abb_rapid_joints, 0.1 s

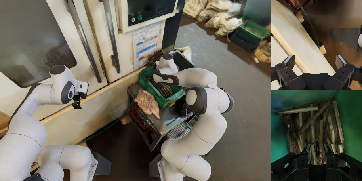R joints -32 33 40 -110 -29 138 -44, 646 -249 128, 10 2 -99, 38 -93 2, 25. L joints -1 -41 1 -154 0 113 45, 331 304 314, 2 -1 -100, -100 0 -2, 85. Camera -84 -48 1138, 53 0 -85, 2 -100 1
T_ROB_R: MoveAbsJ [-32.2,32.6,39.7,-109.7,-29.0,138.3,-44.2], vmax, fine, tool0;
T_ROB_R: g_MoveTo 24.8;
T_ROB_L: MoveAbsJ [-0.8,-41.4,1.1,-153.7,-0.2,113.0,45.0], vmax, fine, tool0;
T_ROB_L: g_MoveTo 84.9;

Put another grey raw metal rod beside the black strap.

T_ROB_R: MoveAbsJ [-29.9,35.4,37.2,-106.9,-31.6,137.6,-43.1], vmax, fine, tool0;
T_ROB_R: g_MoveTo 25.0;
